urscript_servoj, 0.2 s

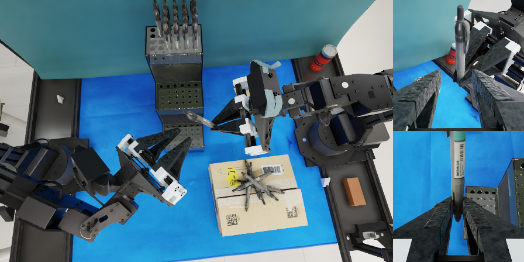R joints 4 -21 19 -8 32 8, -9 -38 344, 0 86 -51, 100 0 0, 7. L joints -33 -5 19 95 74 -125, -39 37 391, 65 -76 1, -71 -61 35, 28. Camera -146 18 779, 29 -3 -96, -11 -99 0
servoj([0.0646, -0.3717, 0.3254, -0.1349, 0.5669, 0.1314]) # right
rq_move(221) # right
servoj([-0.5712, -0.0915, 0.3248, 1.6541, 1.2870, -2.1823]) # left
rq_move(126) # left

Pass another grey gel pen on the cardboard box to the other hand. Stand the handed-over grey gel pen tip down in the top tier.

servoj([0.0507, -0.3596, 0.2948, -0.1307, 0.5513, 0.1244]) # right
rq_move(255) # right
servoj([-0.5099, -0.0587, 0.2854, 1.6790, 1.2466, -2.1864]) # left
rq_move(121) # left
